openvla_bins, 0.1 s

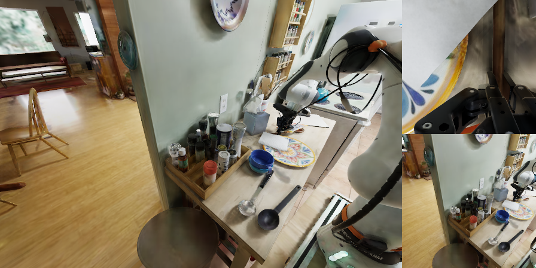R 514 -10 995, -24 82 51, -19 -56 81, 12. Camera 568, 0 -82 -57

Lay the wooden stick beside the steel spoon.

120 125 136 129 122 123 1
